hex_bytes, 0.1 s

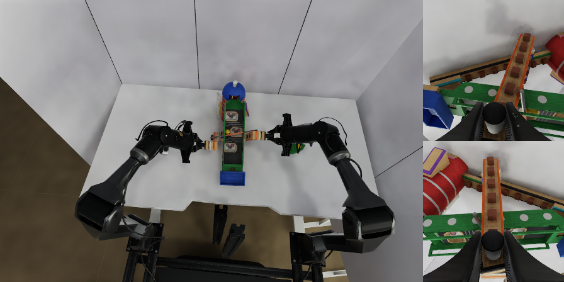R 224 788 469, -49 77 41, -4 45 -89, 18. L -44 813 445, 50 81 30, 4 -37 93, 17. Camera 993, 1 87 49, 100 -1 0

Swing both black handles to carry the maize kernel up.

7FD7B180C82C7FC7DDFFF7F88757F47C87F982FFFF
